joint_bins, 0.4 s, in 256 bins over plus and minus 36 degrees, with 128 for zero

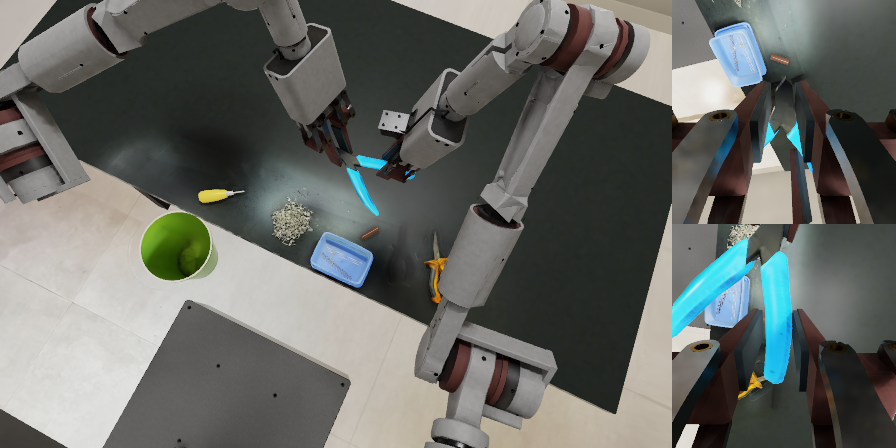R joints 163 -94 -93 -60 23 131 -78, 576 -153 263, -3 26 -97, 99 13 0, 21. L joints -153 -109 137 -59 -52 99 -136, 567 -76 258, -9 -33 -94, 97 -24 -1, 17. Camera 310 -190 831, 25 12 -96, 42 -91 0

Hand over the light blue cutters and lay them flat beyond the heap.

129 128 127 128 128 129 128 116 128 128 128 128 128 128 128 0
